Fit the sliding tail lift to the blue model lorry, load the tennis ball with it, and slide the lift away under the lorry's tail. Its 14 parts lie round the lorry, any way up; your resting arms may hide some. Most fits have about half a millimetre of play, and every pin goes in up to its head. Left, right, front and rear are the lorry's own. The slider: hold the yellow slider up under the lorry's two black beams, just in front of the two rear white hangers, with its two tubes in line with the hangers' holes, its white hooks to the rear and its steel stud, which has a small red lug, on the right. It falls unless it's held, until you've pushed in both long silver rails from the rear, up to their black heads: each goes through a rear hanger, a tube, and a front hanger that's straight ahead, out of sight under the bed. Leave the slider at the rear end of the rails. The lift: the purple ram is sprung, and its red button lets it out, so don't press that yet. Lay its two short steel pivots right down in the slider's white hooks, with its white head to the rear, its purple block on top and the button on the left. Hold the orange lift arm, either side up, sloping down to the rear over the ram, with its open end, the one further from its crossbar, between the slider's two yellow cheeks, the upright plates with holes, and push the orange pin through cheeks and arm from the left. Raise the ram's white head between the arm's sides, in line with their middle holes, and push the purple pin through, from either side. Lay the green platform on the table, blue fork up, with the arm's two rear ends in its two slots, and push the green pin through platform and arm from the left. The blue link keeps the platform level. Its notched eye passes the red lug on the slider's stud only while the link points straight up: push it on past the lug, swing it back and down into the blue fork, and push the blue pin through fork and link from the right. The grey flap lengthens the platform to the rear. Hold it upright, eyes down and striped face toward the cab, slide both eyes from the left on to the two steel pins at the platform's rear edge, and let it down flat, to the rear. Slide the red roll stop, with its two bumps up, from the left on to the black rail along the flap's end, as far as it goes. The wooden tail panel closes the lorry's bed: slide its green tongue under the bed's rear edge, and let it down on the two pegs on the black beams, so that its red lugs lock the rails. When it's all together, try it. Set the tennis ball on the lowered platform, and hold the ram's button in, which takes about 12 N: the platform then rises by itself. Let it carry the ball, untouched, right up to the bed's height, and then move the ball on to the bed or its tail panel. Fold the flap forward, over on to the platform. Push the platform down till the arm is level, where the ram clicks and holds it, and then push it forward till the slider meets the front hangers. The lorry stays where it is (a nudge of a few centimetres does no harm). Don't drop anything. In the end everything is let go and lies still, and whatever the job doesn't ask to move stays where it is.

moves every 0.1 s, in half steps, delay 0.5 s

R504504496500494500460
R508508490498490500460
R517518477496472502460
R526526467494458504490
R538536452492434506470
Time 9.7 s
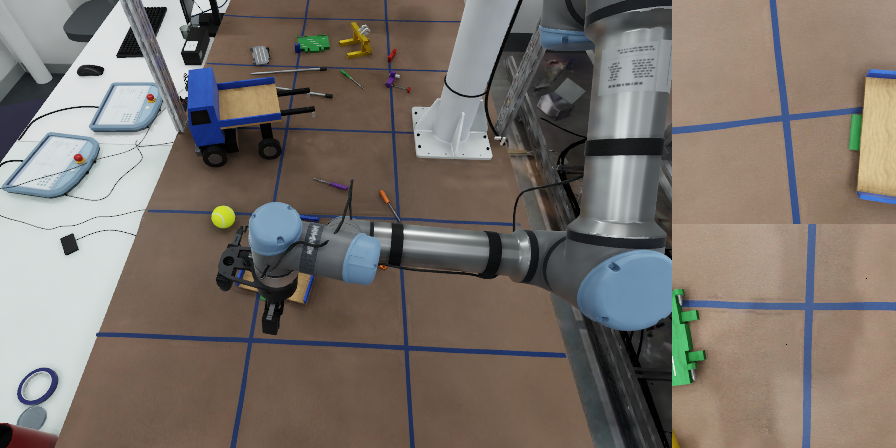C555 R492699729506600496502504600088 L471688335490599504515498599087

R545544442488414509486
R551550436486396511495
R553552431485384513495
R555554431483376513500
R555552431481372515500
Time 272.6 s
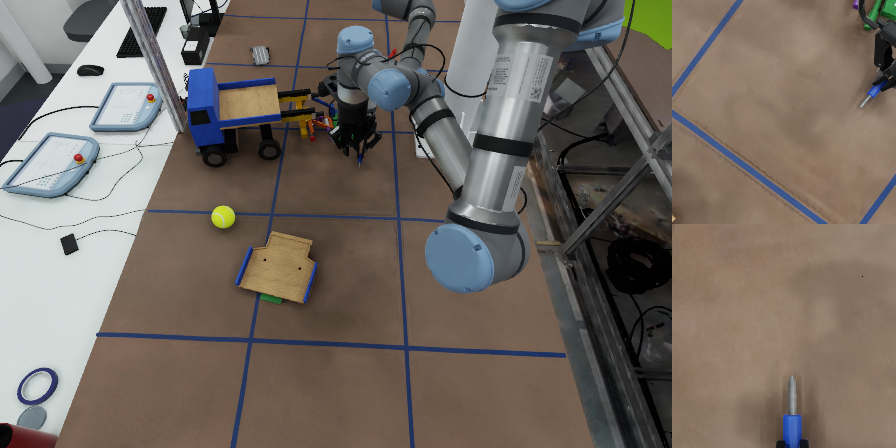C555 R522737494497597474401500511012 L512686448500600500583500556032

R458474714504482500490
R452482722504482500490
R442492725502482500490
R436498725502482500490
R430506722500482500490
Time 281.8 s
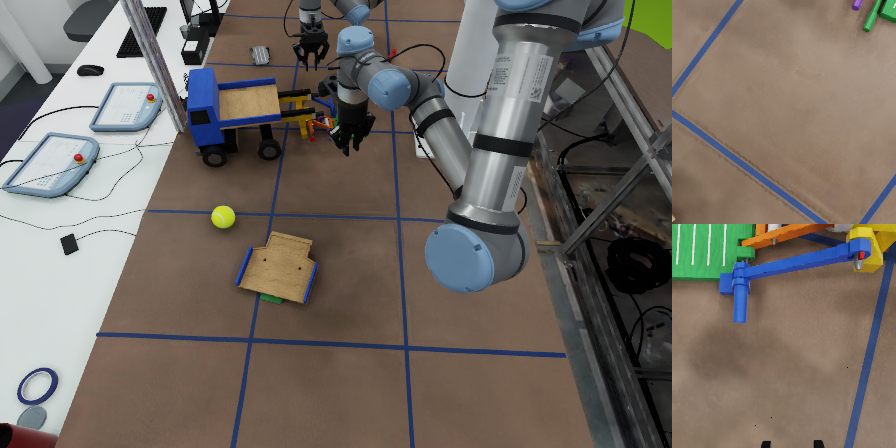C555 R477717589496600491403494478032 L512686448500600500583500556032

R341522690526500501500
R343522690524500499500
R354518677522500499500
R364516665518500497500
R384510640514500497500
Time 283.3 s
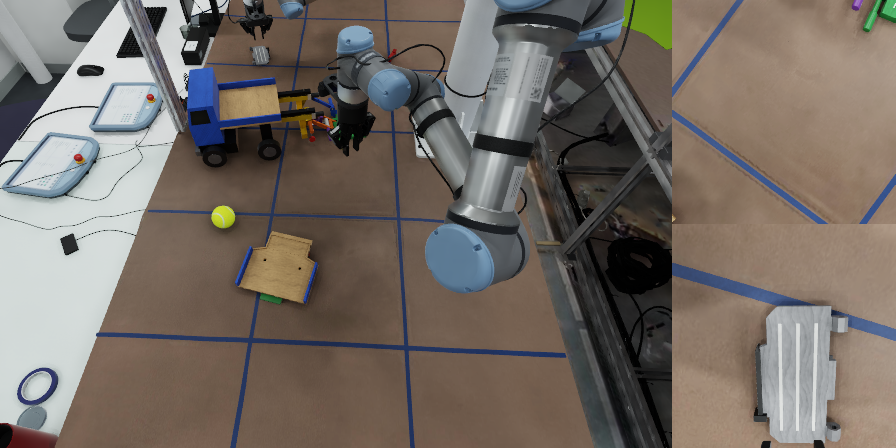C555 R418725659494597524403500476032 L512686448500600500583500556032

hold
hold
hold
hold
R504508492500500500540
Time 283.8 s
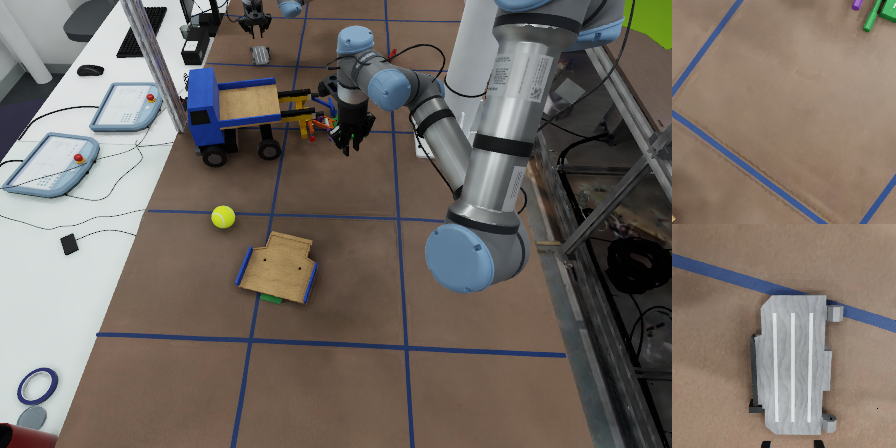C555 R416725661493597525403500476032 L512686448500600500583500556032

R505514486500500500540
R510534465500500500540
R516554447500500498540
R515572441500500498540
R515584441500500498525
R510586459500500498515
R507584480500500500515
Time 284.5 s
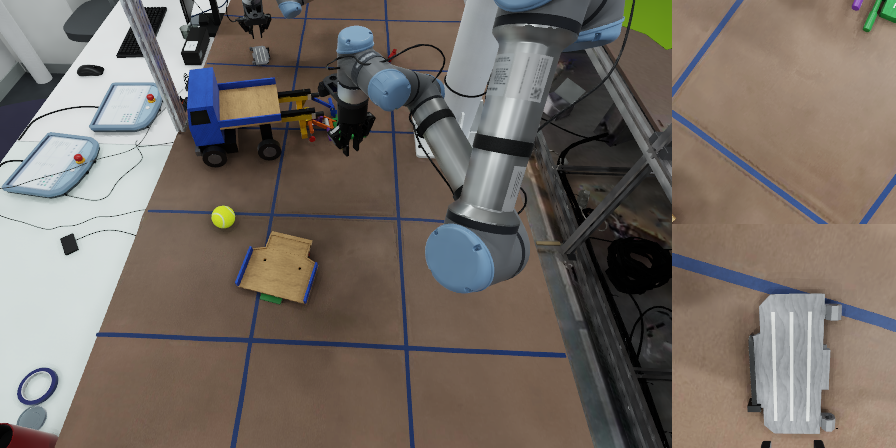C555 R416725661493597525403499476039 L512686448500600500583500556032

R504570492
R502558500
R502540502
R502526500
R502516500
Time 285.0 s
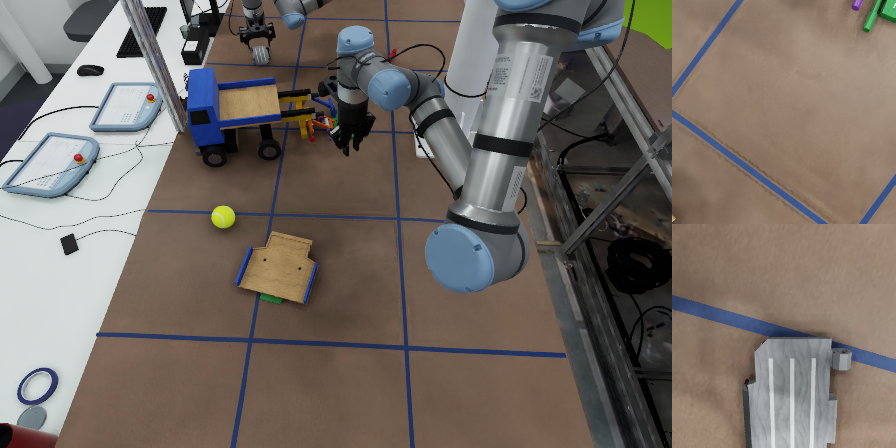C555 R418735654494597525403500476086 L512686448500600500583500556032

R502510498
R502506498
R502504498
hold
hold
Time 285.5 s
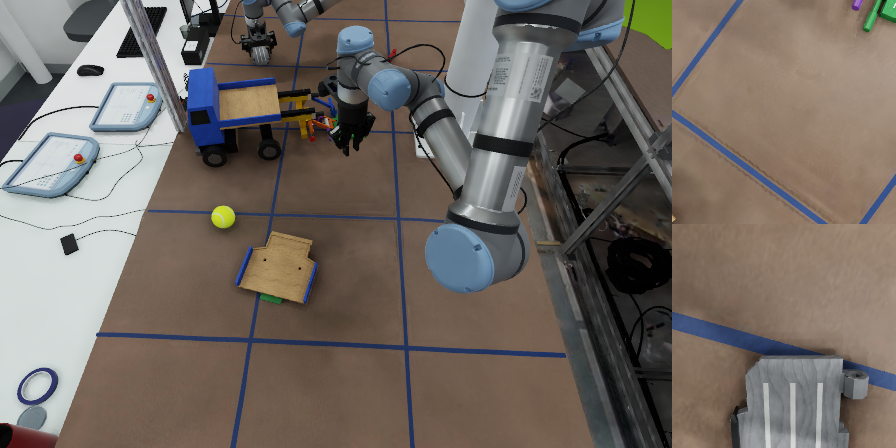C555 R418743654494597525403500476087 L512686448500600500583500556032

hold
hold
R500498500500500500460 L500498510502500502540
R500498500500500500460 L501498518502502502540
R500498500500500500460 L500494548504506504540
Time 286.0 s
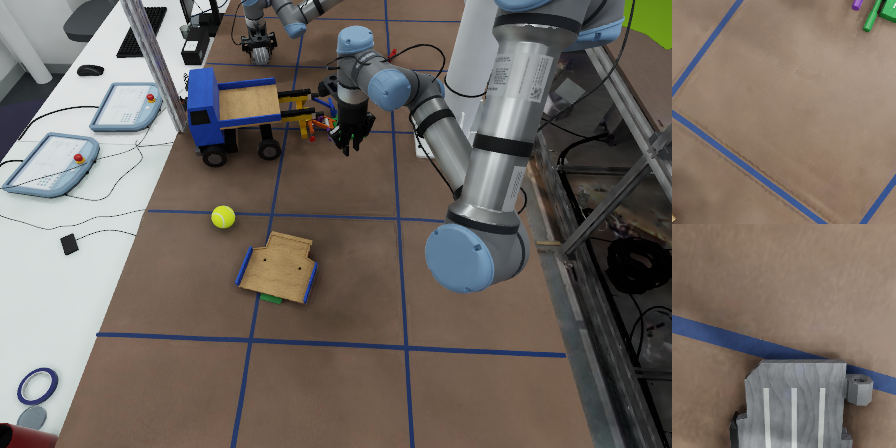C555 R418744653494597525403500476087 L512686448500600500583500556032

L499490574504508506540
R500500502500500500460 L499486612508514508540
R500500502500500500460 L499482642511518512528
R500490502500500500460 L498478676517524515515
R500480502 L497476700521530517515
R500458502 L498472718525532519507
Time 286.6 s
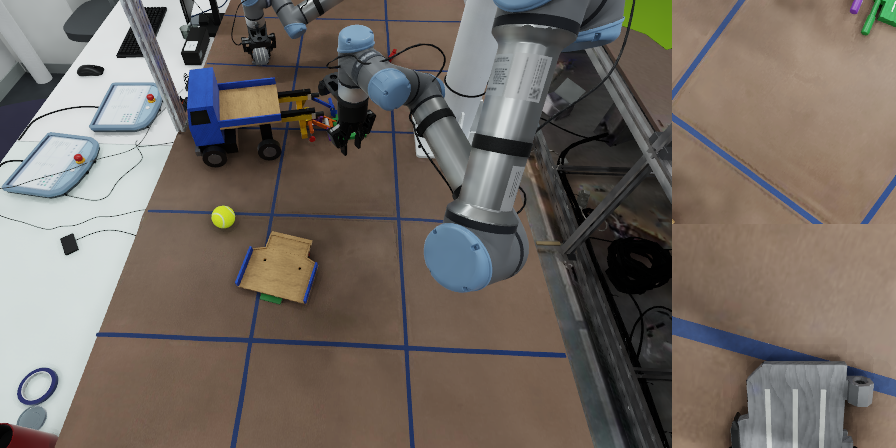C555 R418744653494597525403500476074 L512685450500600501583500555051

R500438504498504500490 L499470728529534521500
R512428489488518505490 L499470728529532521500
R521422475478532509490 L501470726531530521500
R545420442464550510490 L502472708527526517500
R566418413456562510490 L501474692525522515500
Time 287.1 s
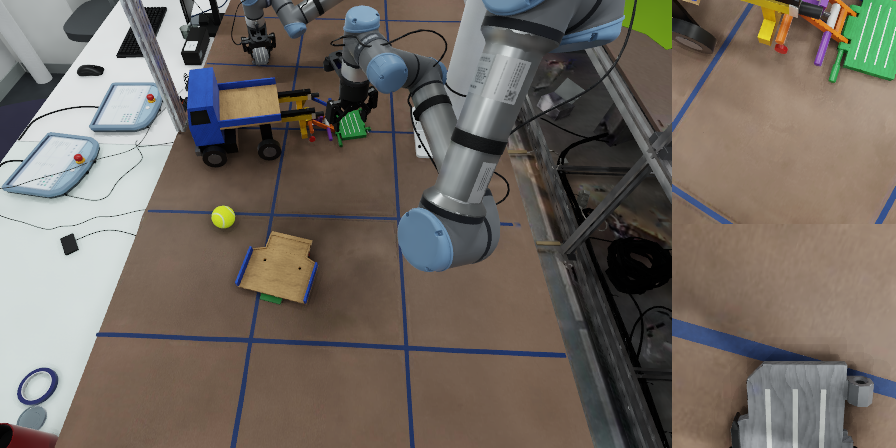C555 R418742653494597525403500475074 L511683472494599508588502547086

R592420380450572504490 L502478662521516511500
R611420355446578501490 L500480638516512509500
R627426338448578492490 L501486606512508505500
R636430325449576486490 L502490578508506504500
R644436317451572478490 L502494552506504502500
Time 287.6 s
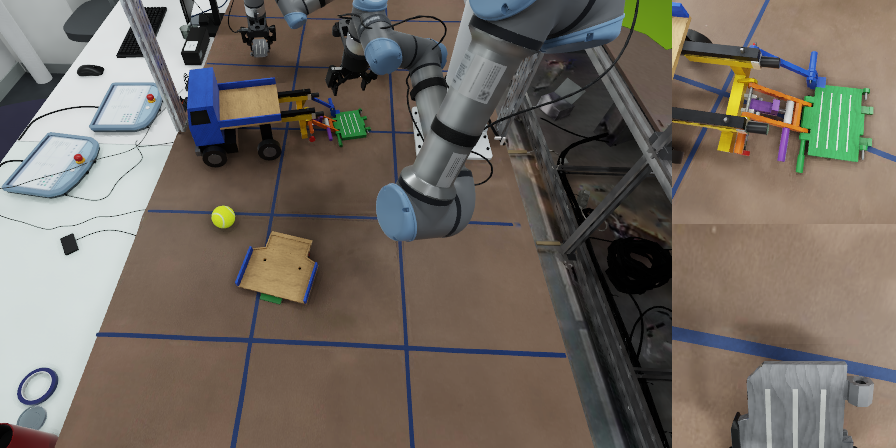C555 R421732649493598518401495487074 L511678505486596524594506532087

R645440315455570474490 L501496530
R647442313458566468490 L501498518
R647444313462562464490 L500498510
R647446311466558460490 L502500506
R647448311468554457490 L502500504
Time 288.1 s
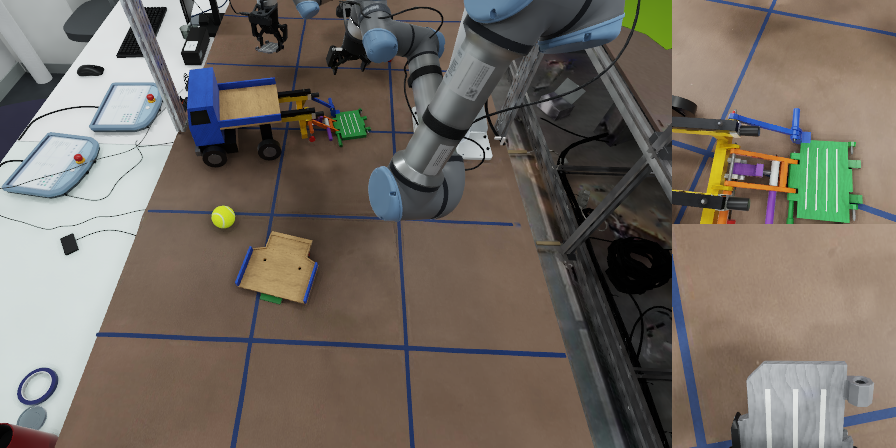C555 R436721628495600493404497527074 L510676524484593533596507527087

R647448313472550455490
R647448313476548453490
R647448313480544451490
R647448311482542449490
R643446313486536451490
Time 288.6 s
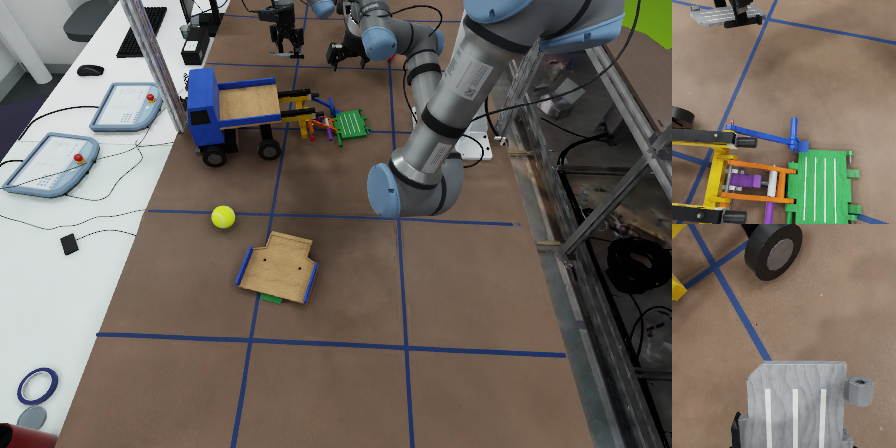C555 R458712599505596472420521556074 L510675527484593534596507526087

R642446317488534451490
R630448332490528454490
R621450344492524458490
R602456369494518466490
R587462390497514472490
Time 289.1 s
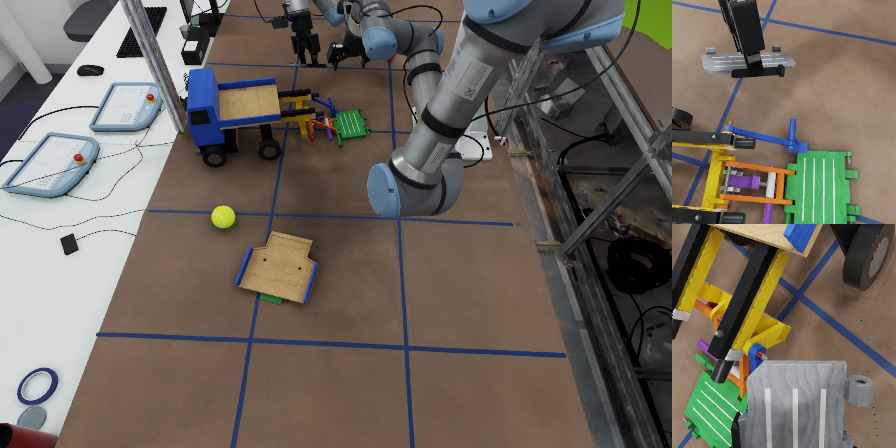C555 R480704571518588457444545569074 L511675527484593534596507526087

R564470417499510478490
R549476438499508484490
R532484458500504490490
R519490473500502494490
R511494485
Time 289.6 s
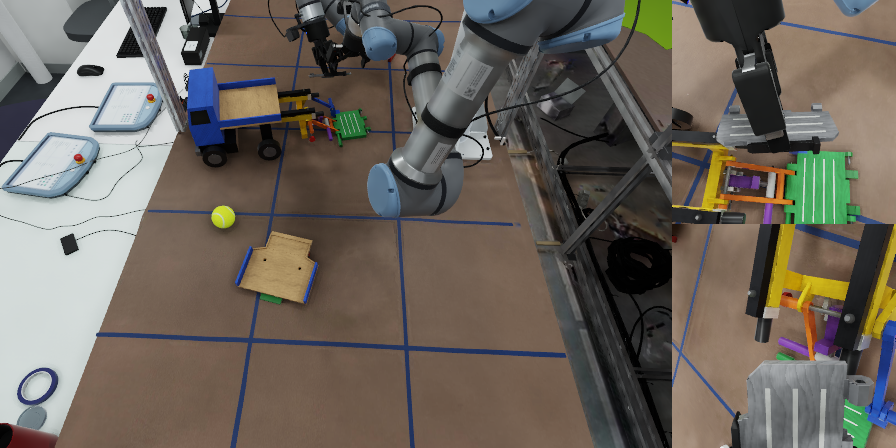C555 R498697547531581449466559573074 L511675527484593534596507526087

R506496492
R504498494
R502498496
R502498496
hold
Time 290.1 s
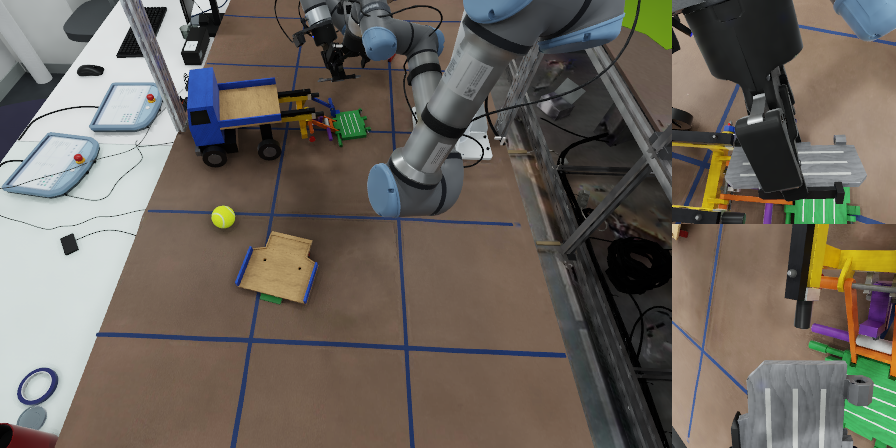C555 R505694538535578448474562574074 L511675527484593534596507526087

hold
hold
hold
hold
L498510504
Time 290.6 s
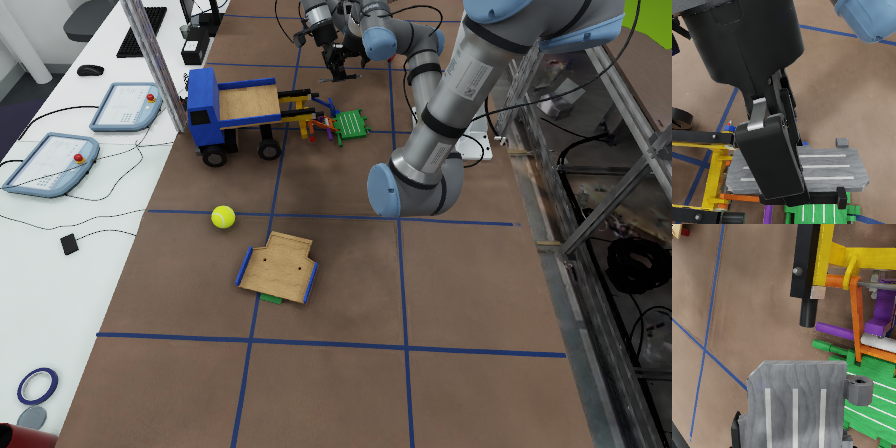C555 R506694537535578448474562574074 L511675527484593534596507526087

L496520508
L493542516502498500500
L491562522
L491574528
L489578529
L491570526
L493558522
L497540516
L498526510
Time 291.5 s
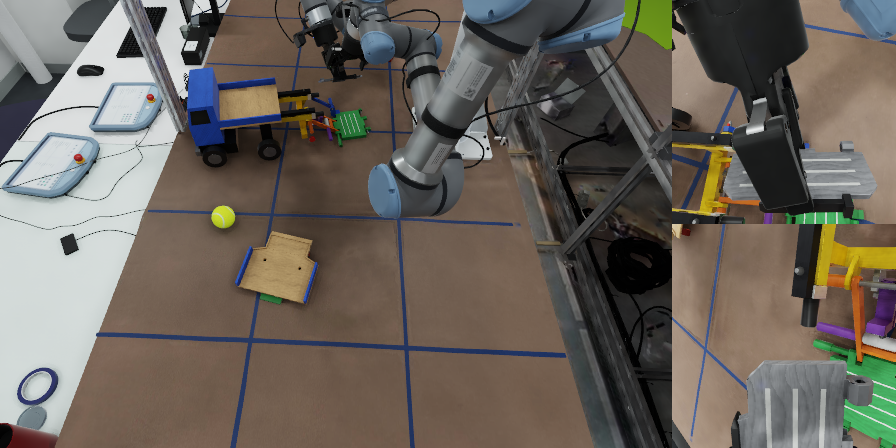C555 R506694537535578448474562574074 L510679528483592534596507527087

L500516506
L500508504
L502506504
L502504502
L502502502
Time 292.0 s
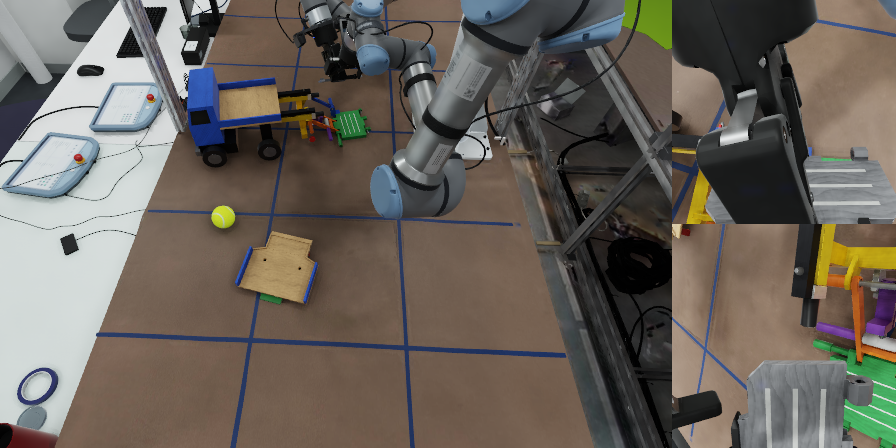C555 R506694537535578448474562574074 L508688532483592535596507527087

hold
hold
L500500500500500498460
L500500500500500500460
L500500500500500500460
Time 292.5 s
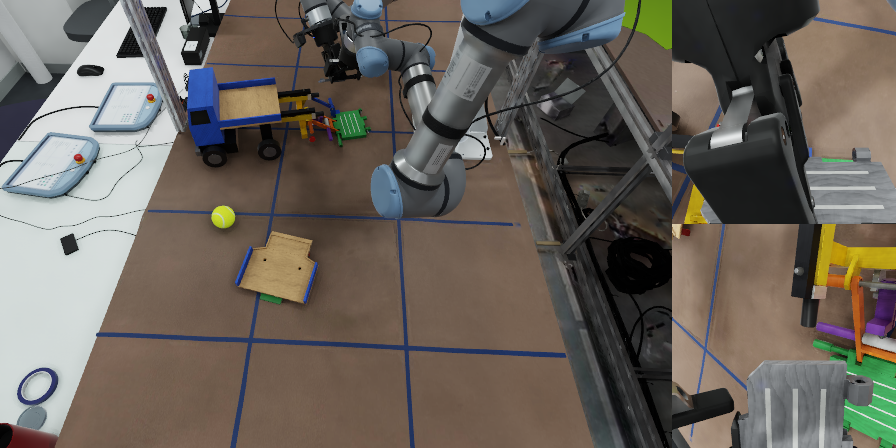C555 R506694537535578448474562574074 L508690532483592535596507527087

hold
L498498500500500500460
L498498500500500500460
L498498500500500500460
hold
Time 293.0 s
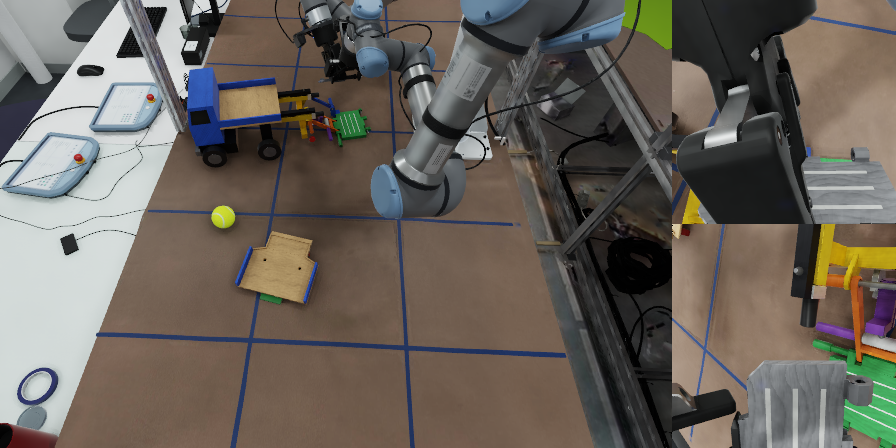C555 R506694537535578448474562574074 L508690532484592535596507527082

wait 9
R500500500500500500514
R500500500500500500514
R500500500500500500514
R500500500500500500514
R500500500500500500512
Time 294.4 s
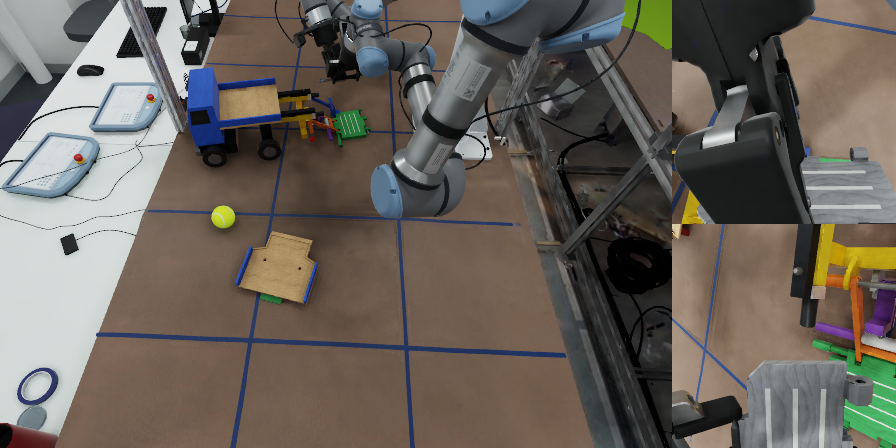C555 R506694537535578448474562574074 L509690532484592535596507527077

hold
hold
hold
hold
hold
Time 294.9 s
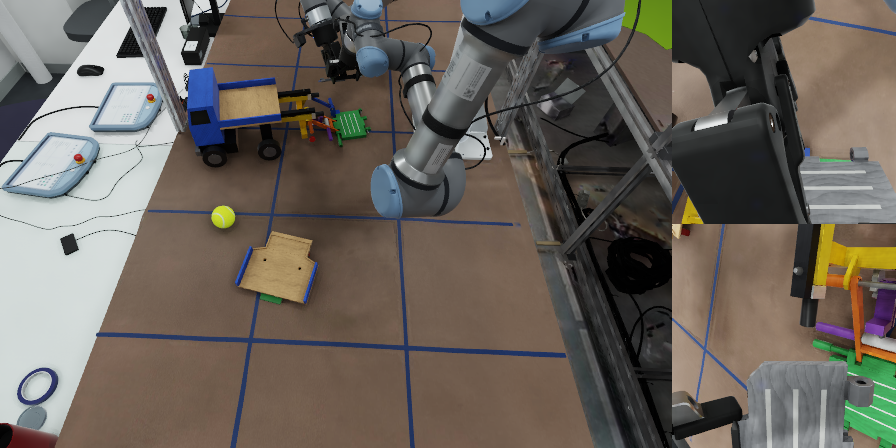C555 R506694537535578448474562574087 L509690533484592535596507527077

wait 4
R496492506
R493484512
R483462527
R474442539
R468426552500502502500
R465418560500504504500
R485436567503508512500
R507456574503514518500
R548496582499522524500 L506506502500494496490
R580530588493530528500 L512510503500490490490
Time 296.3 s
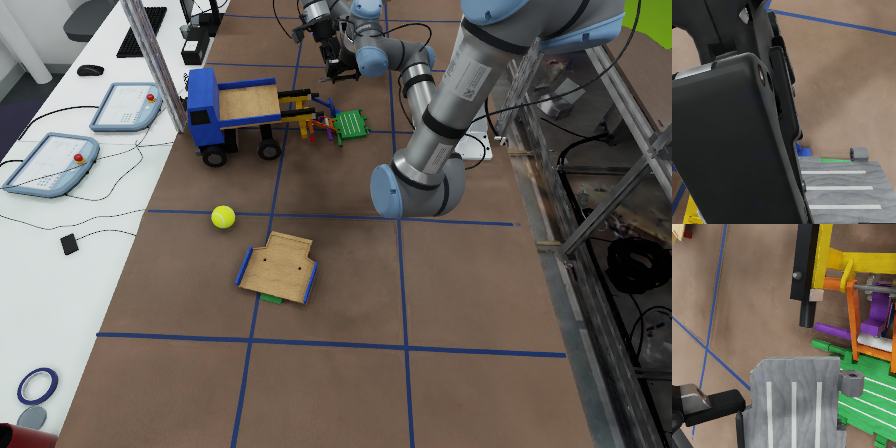C555 R504690540535578448474562574087 L508690532484592535596507527077

R616564591485538529500 L524522507497476478490
R643588593477546525500 L539530510494464466490
R661604593469550519500 L555540517488444451490
R671610592463554514500 L567548521483428437490
R674612590458554506500 L575550523477414429490
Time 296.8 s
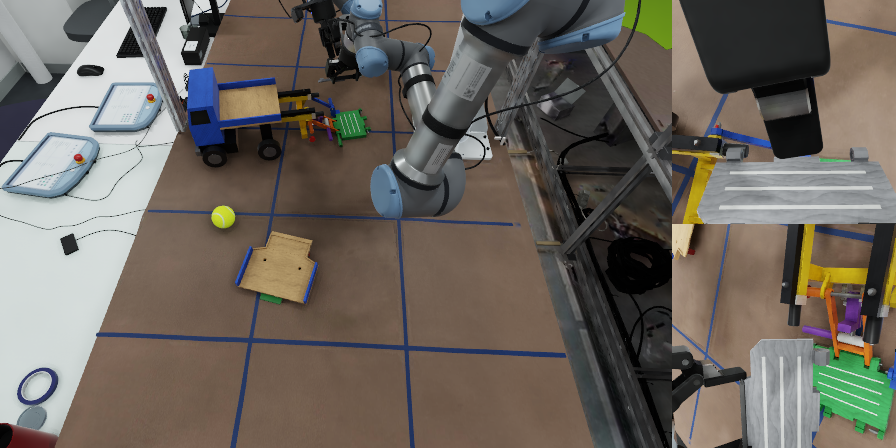C555 R503682550527580447474559576087 L508690532484592535596506528077

R674610590454554500500 L577552522472406423490
R662602584456550494500 L575550523466400423490
R650594583459546490500 L571548521462396424490
R626580574465538488500 L563546519457394428490
R607568565471532489500 L561546519453394430490
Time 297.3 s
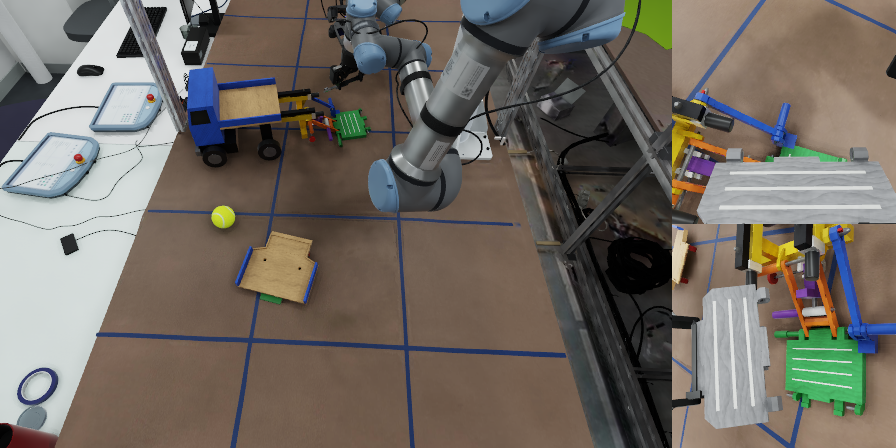C555 R524697564503575434484565574087 L514695534495596528587490548077

R581550552478524491500 L553548516451396434490
R560538539484518493500 L545550514449400438490
R537524526490510494500 L533550510453414446490
R523514515494506496500 L524550509458428456490
R512508509 L514554507471450469490
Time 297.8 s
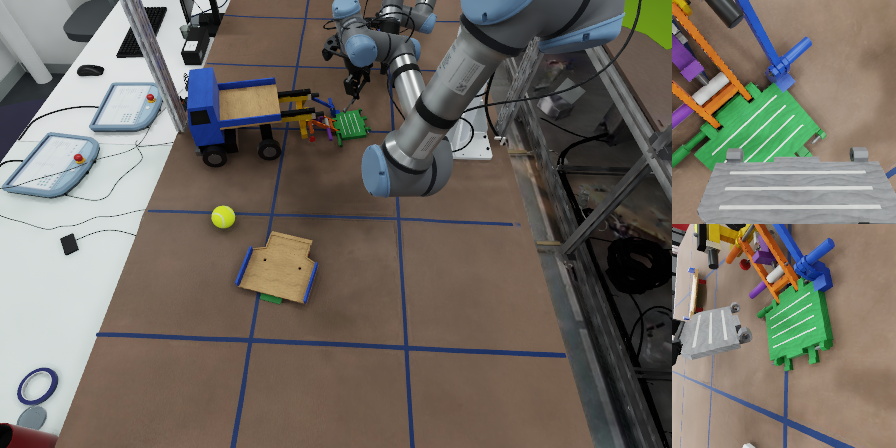C555 R547713576486560421502580560087 L525703537523596516543475587077

R506504504 L506558506481468481490
R504502504 L502554504490482490490
R502502502 L500548504496492494490
L502534502
L506522502
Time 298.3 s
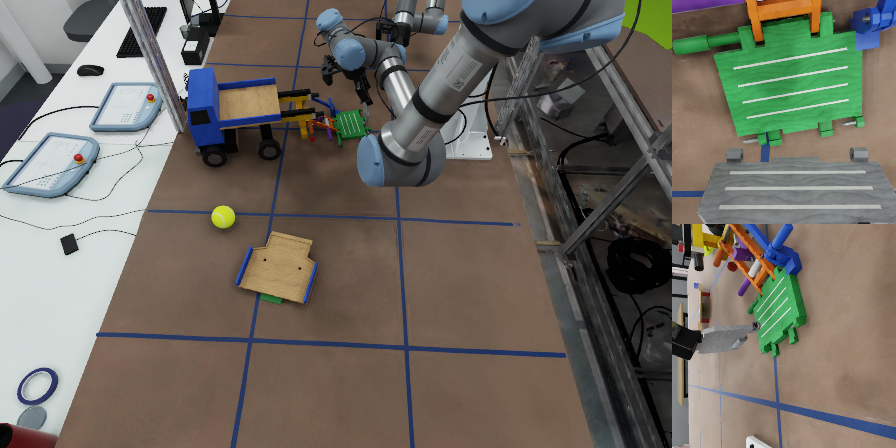C555 R556718581481554418510584553087 L531711539545589510492493599077

L506512502
L506506502
L506504502
L506502502
L506502502
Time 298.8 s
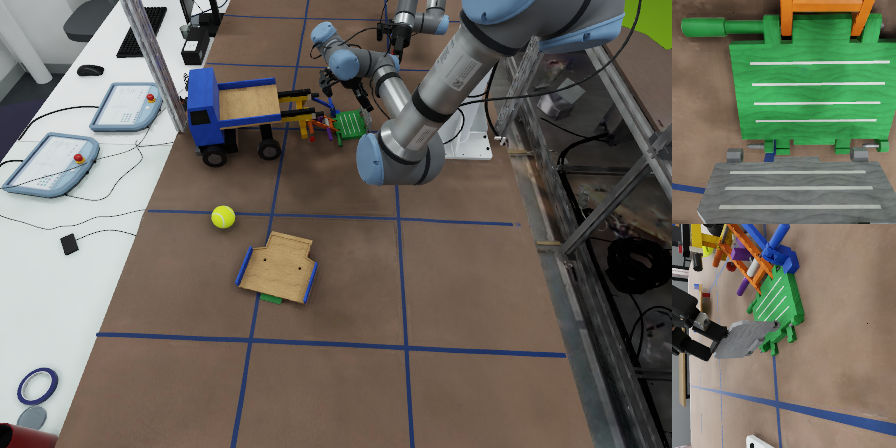C555 R556718582481553418510585552087 L531718539550586509481500598077

L504502502
hold
hold
hold
hold
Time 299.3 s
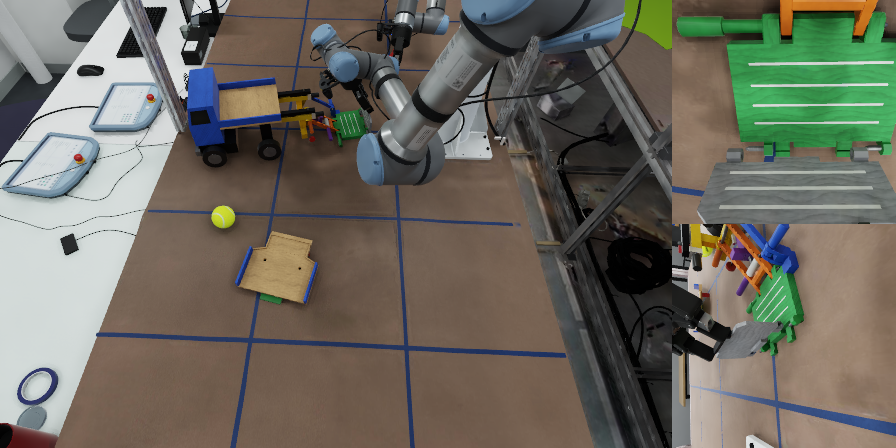C555 R556718582481553418511585552087 L531720539550586509481500598077

hold
L500502500
L500504498500500502490
L502508498
L502512498
L502514498
L500516498
L500514498
L498514500
L498510502
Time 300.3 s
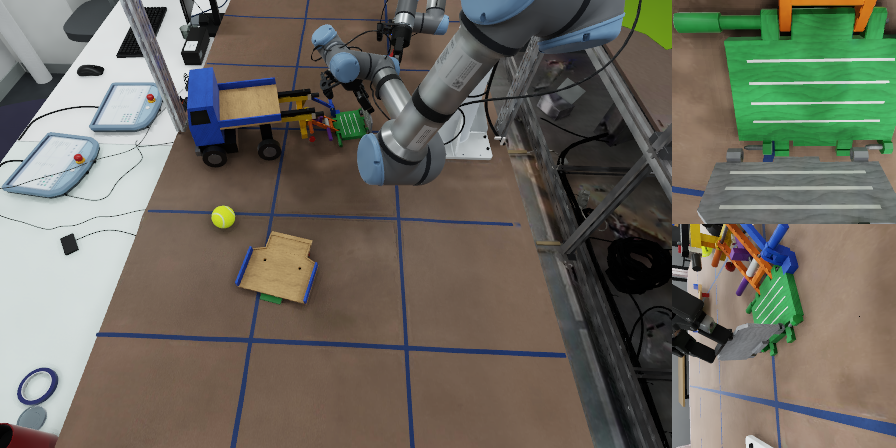C555 R556719582481553418511584552087 L532720539550586509481500598077

L498506506
L498504510500498500490
L497500512
L497500514500496500490
L497500516
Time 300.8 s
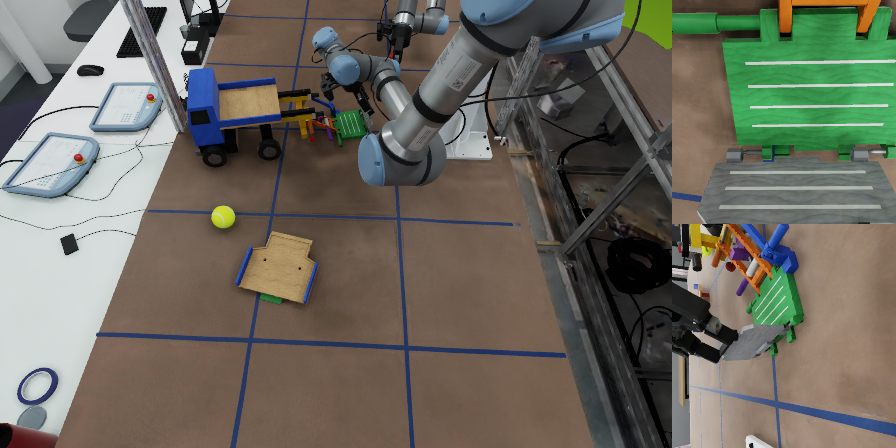C555 R556718582481553418511585552087 L532722539550586510481500598077

L497498516
L497498518
L497496520
L495496522
L495496522
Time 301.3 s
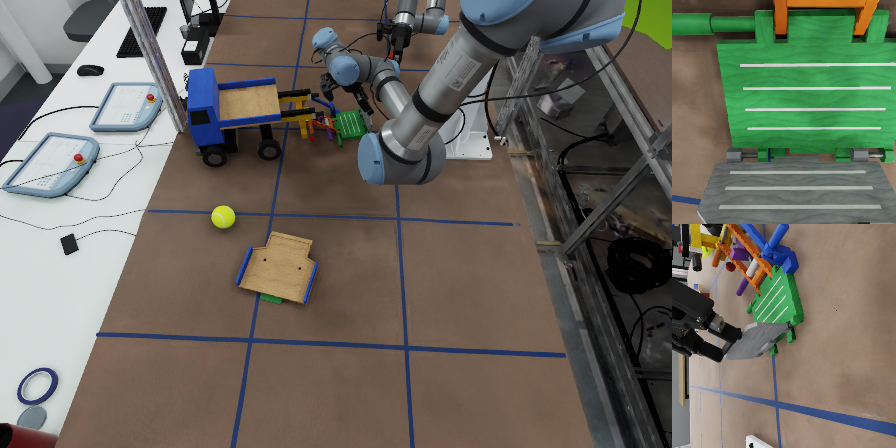C555 R556718582481553418511585552087 L532723540550586510480500598077

L495496520
L497496516
L498498510
L500498506
L500498504
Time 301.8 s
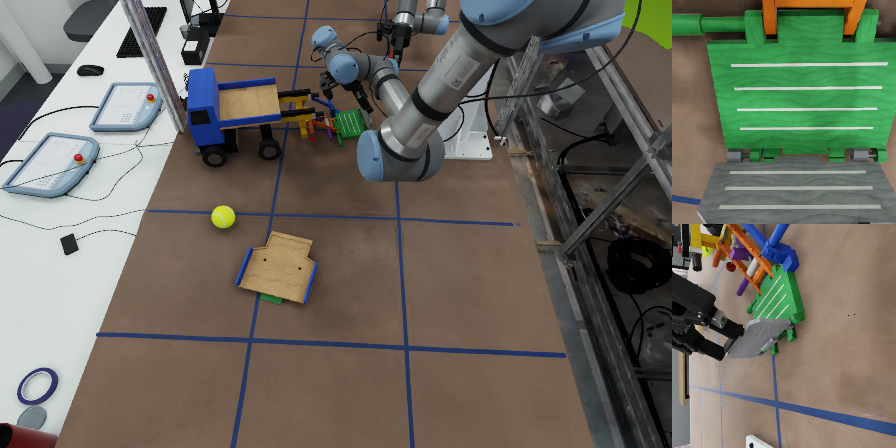C555 R556718582481553418511585552087 L531723543550586510479500598077

hold
hold
hold
hold
hold
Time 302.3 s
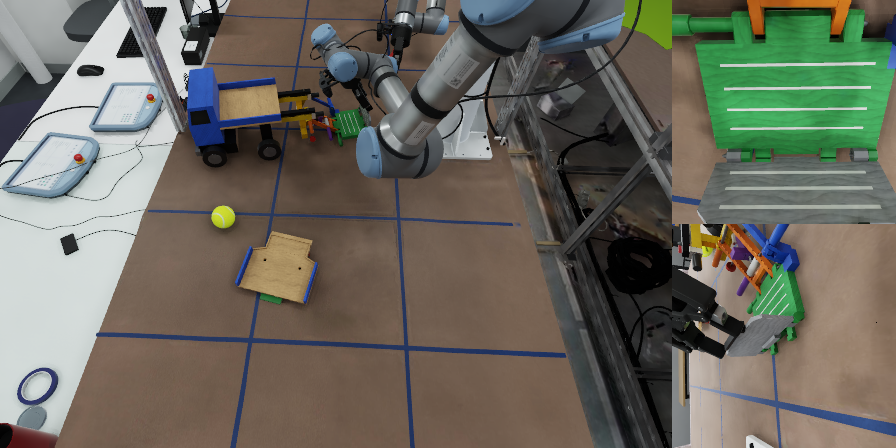C555 R556718582481553418511585552087 L531722545550586510479500598077

hold
L506502502
L512502501500500498490
L518504503
L524504505
L528506505502500496490
L530508505
L530510505
L530512505
L530514505
L528516505
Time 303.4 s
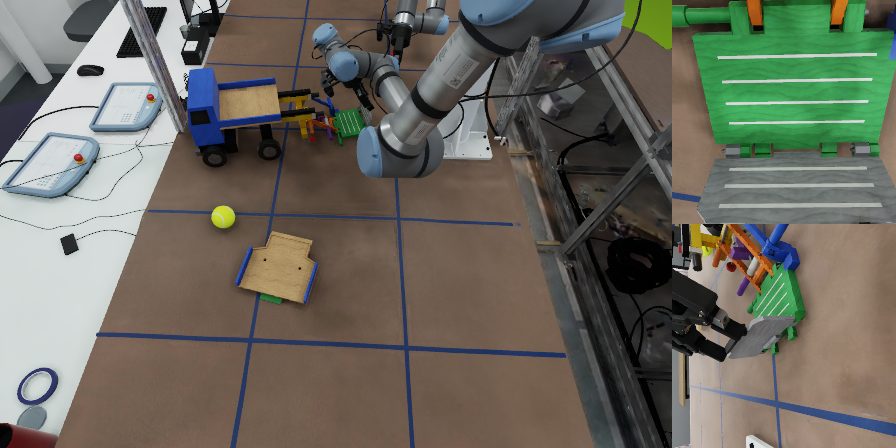C555 R556718582481553418511585552087 L533722546550586510479500598077

L526518505
L526518503
L524520503
L524522503
L520524501500498498490
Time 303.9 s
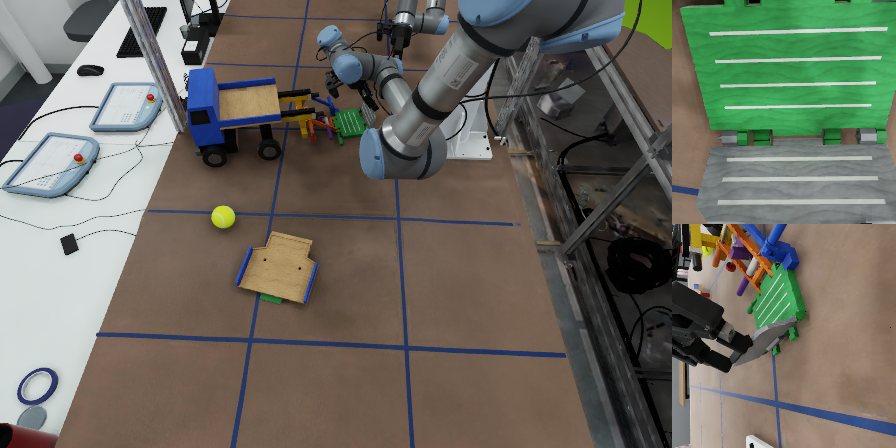C555 R556718582481553418511585552087 L537724547551585511479500598077

L518524501
L516522499
L514522499
L512522497
L510522498
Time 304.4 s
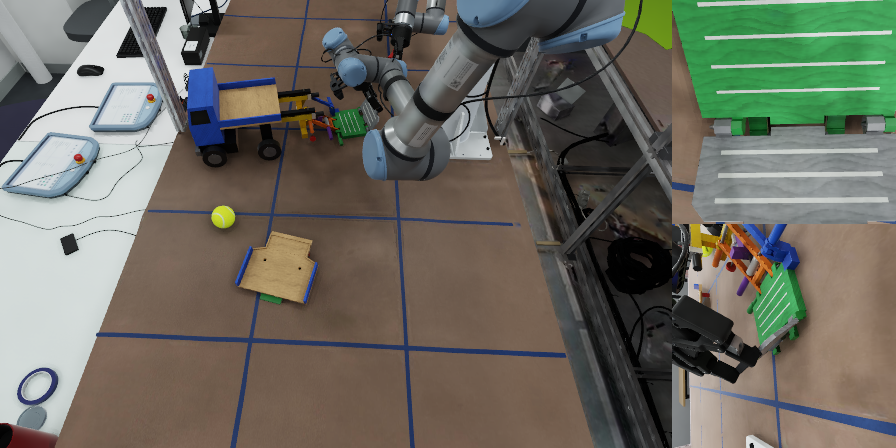C555 R556718582481553418511585552087 L541726548551585511479500598077

L510522498
L510524498
L508524496
L508524496
L506524496
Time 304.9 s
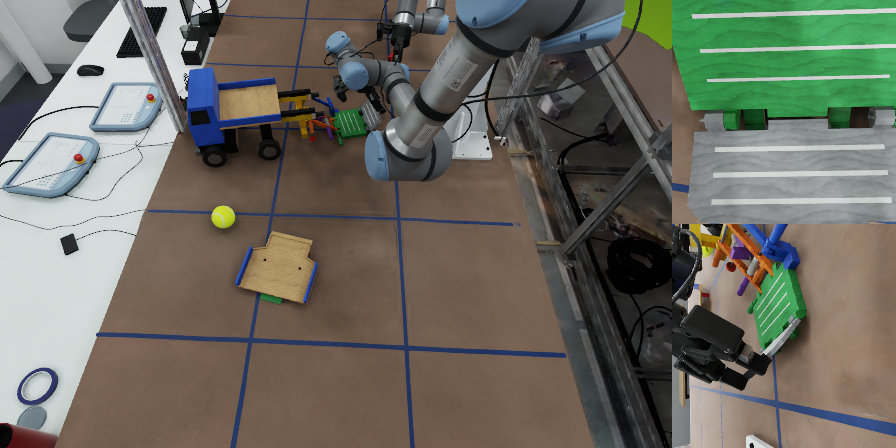C555 R556718582481553418511585552087 L544729549552585512479499598077

L504526496498500498490
L504526496
L500500500500500500490
L500500500
hold
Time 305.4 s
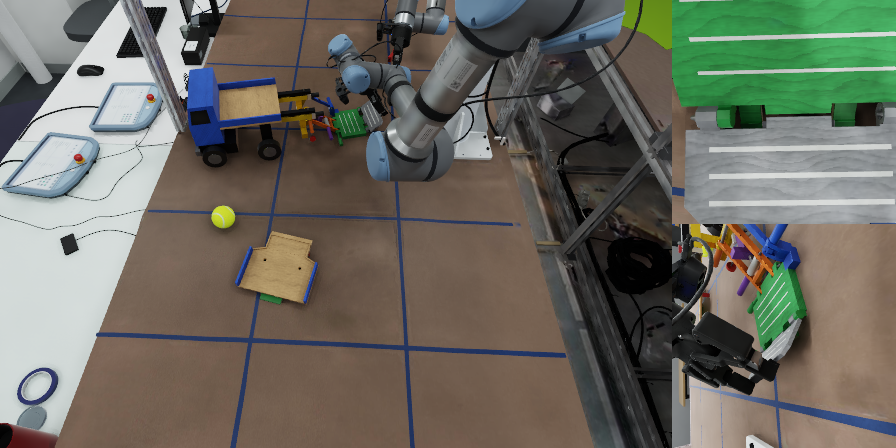C555 R556718582481553418511585552087 L546731549552584512479499598077

hold
hold
hold
hold
hold
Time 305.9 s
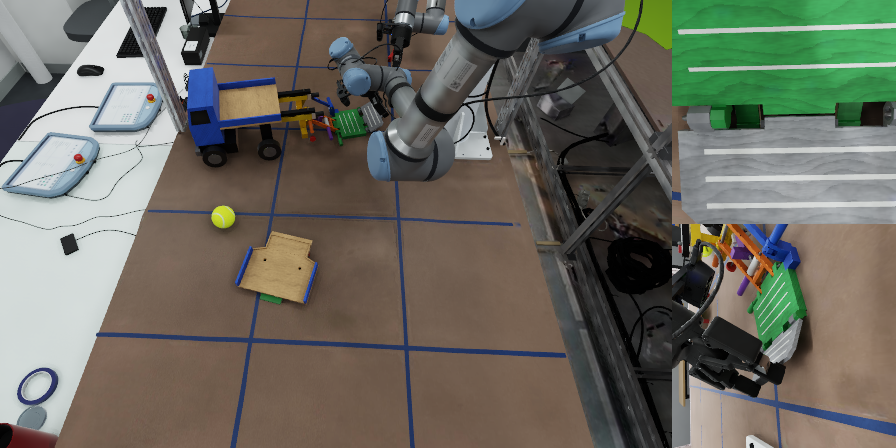C555 R556718582481553418511585552087 L547733549553584512479500598077

hold
L500502500
L502504500
L502504500
L502506500
L502508500
L502506500
L502508498
L502508498
L502508498
L502508498
L502508498
L502508498
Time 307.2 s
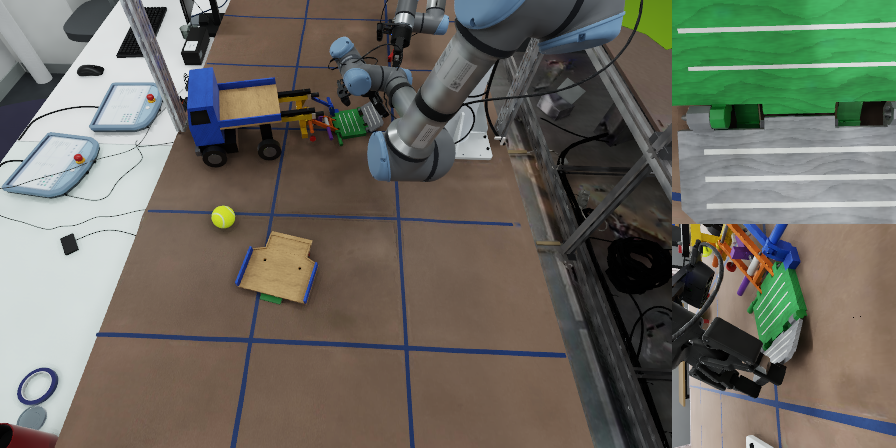C555 R556718582481553418511585552087 L547733550552584512479499598077

L502508498
L502508498
L500508498
L500508498
L500506498
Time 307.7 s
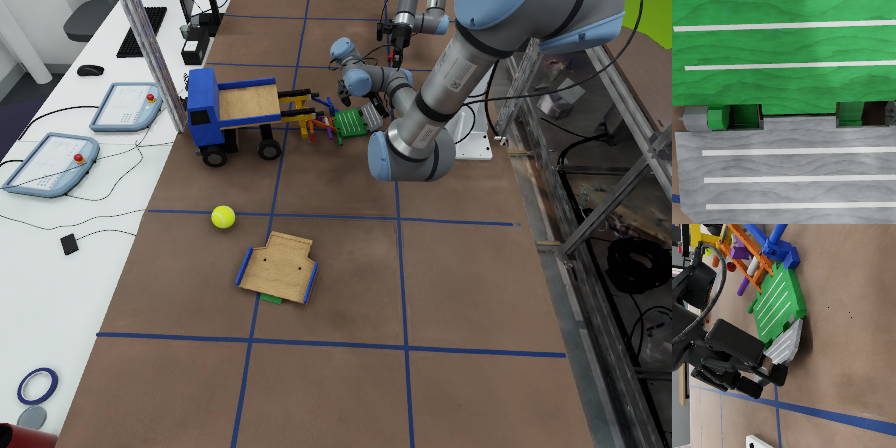C555 R556718582481553418511585552087 L547734550552584512479499598077

L500506498
L500504498
L498504498
L498504498
L498504498
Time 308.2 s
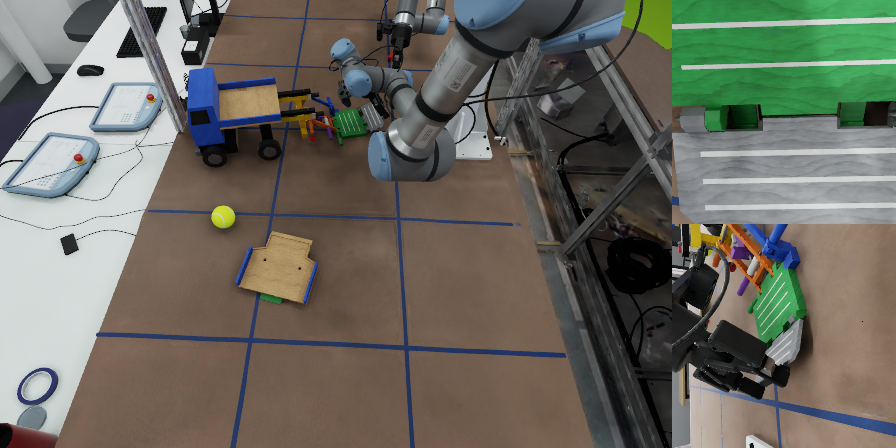C555 R556718582481553418511585552087 L548734550552584512479499598077

L498502498
hold
L498504498
L500506498
L500510498
L502514498
L502516498
L502518498
L500518498
L500518498
L500520498
L498520498
L498520498
L498520498
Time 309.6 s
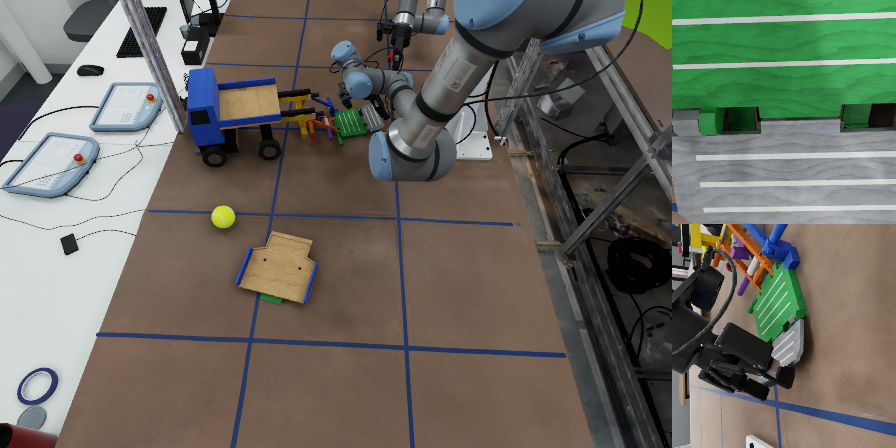C555 R556718582481553418511585552087 L548736550553584512479499598077

L496518498
L496516496
L496512496
L496508496
L494506496
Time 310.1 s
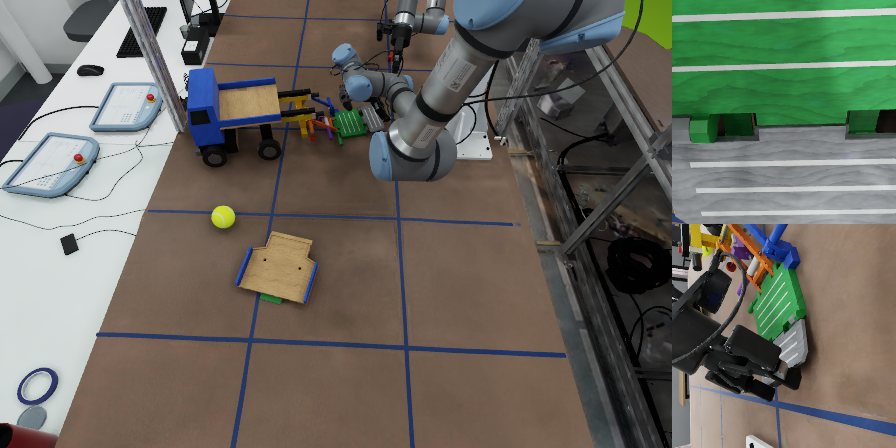C555 R556718582481553418511585552087 L549739550553584512479499598077

L494504496
L494504496
L494504496
L494504496
L494504496
